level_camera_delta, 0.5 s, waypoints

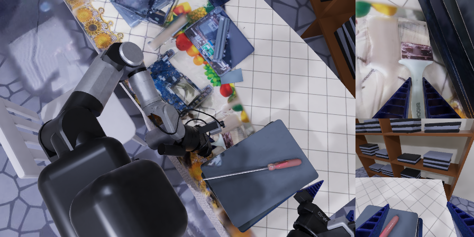R 427 705 -65, 71 26 65, 67 1 -74, 103. L 144 990 113, 68 73 -1, 28 -28 -92, 24. Camera 1012, 0 98 21, 100 0 0

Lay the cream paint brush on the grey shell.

R500500500 L492485516500500500476
